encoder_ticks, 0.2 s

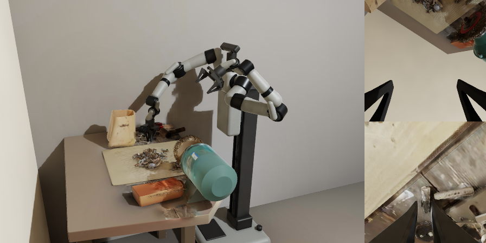R joints -71 14 -91 -59 75 50 -12, 476 -98 13, 6 8 -100, 71 -70 -2, 19. L joints 43 70 126 -141 29 -37 -88, 279 255 419, 79 -1 -61, -32 84 -44, 89. Camera 918 1698 806, -32 -88 -34, -94 34 0
1243,2210,1015,1382,2901,2621,1912,19,2541,2847,3481,448,2373,1631,1046,89

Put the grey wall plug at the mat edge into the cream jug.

1250,2203,1015,1392,2895,2617,1918,20,2541,2847,3481,448,2373,1631,1046,89
